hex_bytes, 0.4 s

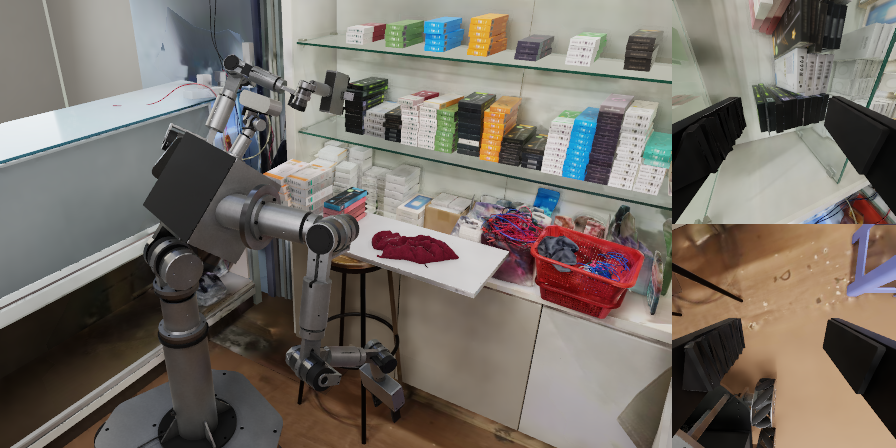R 160 1293 1295, 19 97 18, 63 2 -77, 72. L 56 488 2026, 51 34 79, -19 94 -28, 72. Base. Camera 928, 0 44 90, 100 0 0

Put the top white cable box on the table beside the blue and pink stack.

8008008008008008000178008008008008008000138C689B7B6
